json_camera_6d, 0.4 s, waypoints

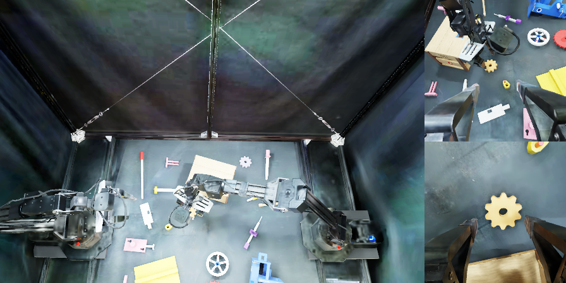R -84 273 1196, -15 64 76, -88 -43 19, 58. L -257 213 970, 81 18 56, 5 93 -37, 46. Camera 1231, 3 -45 -89
{"right": {"position": [-0.084, 0.273, 1.196], "rotation": [-0.449, 0.637, -0.627, -0.880, -0.435, 0.189], "gripper": 0.058}, "left": {"position": [-0.257, 0.213, 0.970], "rotation": [0.585, -0.323, -0.744, 0.045, 0.929, -0.367], "gripper": 0.046}}

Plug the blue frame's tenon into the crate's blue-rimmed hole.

{"right": {"position": [-0.085, 0.266, 1.192], "rotation": [-0.456, 0.631, -0.628, -0.875, -0.448, 0.185], "gripper": 0.059}, "left": {"position": [-0.256, 0.213, 0.969], "rotation": [0.586, -0.323, -0.743, 0.046, 0.929, -0.367], "gripper": 0.045}}
